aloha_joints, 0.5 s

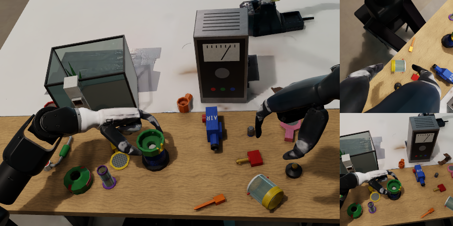R joints -61 -69 48 -10 16 -10 53, 356 -222 208, -39 33 -86, 65 76 0, 51, tips -18 68 182, -20 140 190, -26 87 129, -44 91 126, -64 96 121. L joints -34 21 -19 7 13 11 -48, 430 39 73, -43 -76 -49, 88 -48 -4, 60, tips 9 84 159, 9 169 163, 19 114 109, 36 109 105, 54 114 103. Camera 12 -189 710, 60 23 -76, 19 -97 -14
[-0.602, 0.366, -0.334, 0.125, 0.232, 0.191, -0.842, 0.77, 0.009, 0.084, 0.159, 0.009, 0.169, 0.163, 0.019, 0.114, 0.109, 0.036, 0.109, 0.105, 0.054, 0.114, 0.103, -1.063, -1.204, 0.842, -0.173, 0.272, -0.169, 0.922, 0.61, -0.018, 0.068, 0.182, -0.020, 0.140, 0.190, -0.026, 0.087, 0.129, -0.044, 0.091, 0.126, -0.064, 0.096, 0.121]

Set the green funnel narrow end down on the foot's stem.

[-0.603, 0.379, -0.327, 0.103, 0.224, 0.187, -0.851, 0.21, 0.009, 0.084, 0.159, 0.009, 0.169, 0.163, 0.019, 0.114, 0.109, 0.036, 0.109, 0.105, 0.054, 0.114, 0.103, -1.063, -1.204, 0.842, -0.173, 0.272, -0.169, 0.922, 0.66, -0.018, 0.068, 0.182, -0.020, 0.140, 0.190, -0.026, 0.087, 0.129, -0.044, 0.091, 0.126, -0.064, 0.096, 0.121]
